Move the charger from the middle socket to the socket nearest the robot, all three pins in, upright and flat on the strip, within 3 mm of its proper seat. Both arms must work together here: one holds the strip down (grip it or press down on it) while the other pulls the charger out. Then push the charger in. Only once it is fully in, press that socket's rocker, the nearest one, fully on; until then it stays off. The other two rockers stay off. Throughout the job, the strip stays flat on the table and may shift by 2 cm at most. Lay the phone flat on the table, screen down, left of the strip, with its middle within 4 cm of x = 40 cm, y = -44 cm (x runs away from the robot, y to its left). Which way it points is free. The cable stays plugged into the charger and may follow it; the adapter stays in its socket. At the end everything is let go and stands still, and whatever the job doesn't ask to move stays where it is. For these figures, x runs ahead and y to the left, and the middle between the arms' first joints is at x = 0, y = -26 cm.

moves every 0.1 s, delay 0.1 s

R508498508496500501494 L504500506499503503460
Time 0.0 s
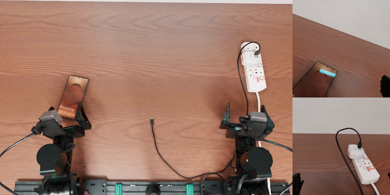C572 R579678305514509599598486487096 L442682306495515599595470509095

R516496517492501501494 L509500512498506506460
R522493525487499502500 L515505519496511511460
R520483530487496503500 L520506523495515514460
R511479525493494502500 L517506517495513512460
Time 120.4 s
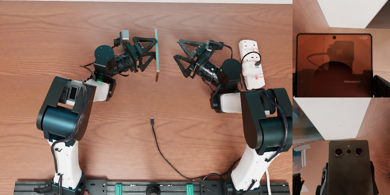C572 R529682355423501563499600498095 L512684358587503549502400503078

L499491504502498499490
L500492503
L500492502
L500492502
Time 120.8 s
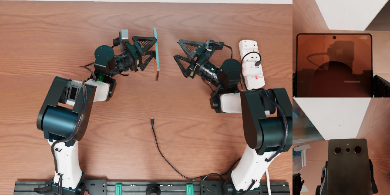C572 R529682355423501563499600498095 L512684359586503550502400503078

L500492501
L500492501
L500492501
L500492501
L500492501
L500492501
L500493501
L501493501
R487501493498495500500 L500493501
R475503486497491501500 L501493501
R476503486497492501500 L501493501
R476504486497492500500 L501493501
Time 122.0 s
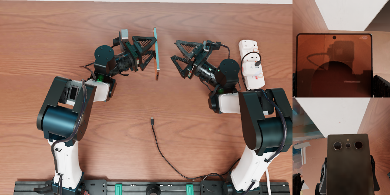C572 R526681353420500560499600498095 L512684359586503551502400503078

R478504487498493500500 L501493501
R477504486498493500500 L501493501
R483504489498494500500 L500493501
R487504491498495500500 L500493501
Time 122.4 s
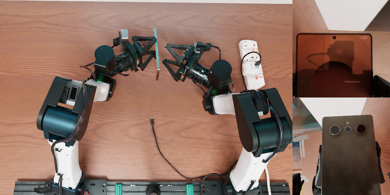C572 R519681350416500555499600497095 L512684359586503551502400503078

R488504491498496499500 L500493501
R487505491498495499500 L500493501
R488504491499496499500 L500493501
R491505493499496499500 L500493501
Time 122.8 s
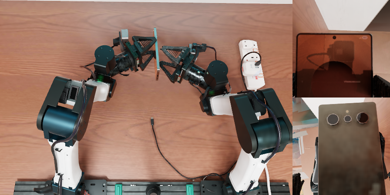C572 R515681348415501552499600497095 L512684359586503551501400503078

R491505493499496499500 L500494501
R491505493499496499500 L500495501
R489505492499496499500 L500497500
R491505493499497499491
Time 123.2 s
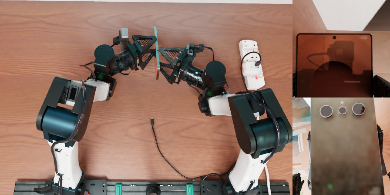C572 R513681347413501550499600497095 L512683360586502551501400501078

R494505495499498499491
R497505497499498499495
R498505497
R498505497
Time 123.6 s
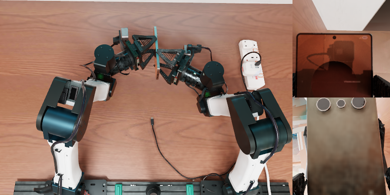C572 R512681346413501549499600497087 L512682360586502551501400501078

R498505497
R498505497499499499460
R498505497499499499460
R498504498499499499460
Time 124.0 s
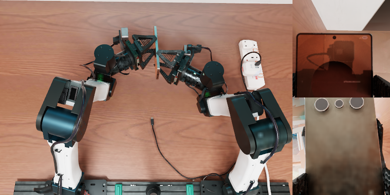C572 R512681346413501549499600496077 L512682360586501551501400501078

R498505498499499499460
R498504498499499499460
R498505498
R498504498
R498504498
R498504498
R498504498
R498504498
R498504498
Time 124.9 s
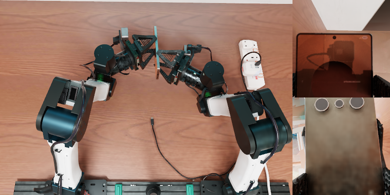C572 R512681346413501549499600496077 L512682360586501551501400501078

R498504498
R498504498
R499504498
R499504498
R499504498
R499504498
R499504498 L500501500500500500518
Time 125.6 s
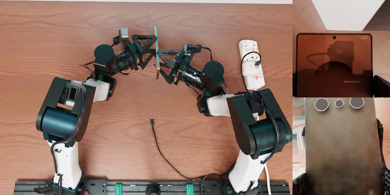C572 R512681346413501549499600496077 L512682360586501551501400501078

R498504498 L500501500500500500518
R499504498 L500501500500500500516
L500503500
R502499500 L500503500
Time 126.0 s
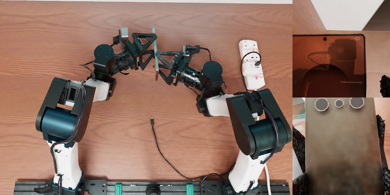C572 R511683345412503548500600495077 L512681360586501551501400501095

R502499501 L500503500
R502499501 L500503500
R502499501 L500503500
R502499501 L490503494
R502499501 L479503487
R512500497500501499490 L470502478
R523502493500501497490 L462501475
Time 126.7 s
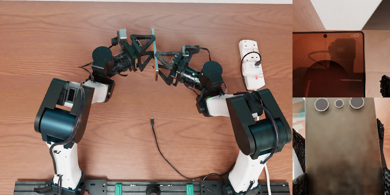C572 R511683345411503546501600496077 L510681357586500551501400500095

R527503492501501492490 L461500473
R529496496505501489490 L462501471
R520485498511500490490 L472505475497503501500
R517484499513499488490 L473506474496503501500
